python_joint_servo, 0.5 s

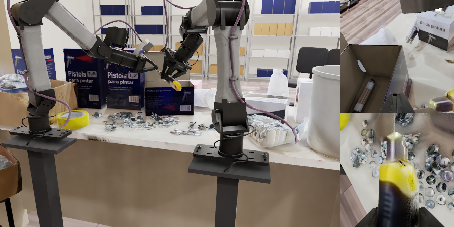R joints 30 101 83 -50 -31 -12, 306 -34 194, 2 61 -79, 74 -54 -40, 27. L joints -31 87 45 22 18 17, 357 31 220, 60 -73 -32, -80 -58 -18, 0. Camera -741 -349 392, 92 26 -30, 27 -96 0
right.servo_j([0.523, 1.759, 1.449, -0.879, -0.543, -0.204])
right.gripper.move(0.027)
left.servo_j([-0.541, 1.517, 0.790, 0.385, 0.317, 0.301])
left.gripper.move(0.000)

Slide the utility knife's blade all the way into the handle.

right.servo_j([0.523, 1.765, 1.450, -0.883, -0.543, -0.207])
right.gripper.move(0.016)
left.servo_j([-0.650, 1.516, 0.728, 0.451, 0.195, 0.256])
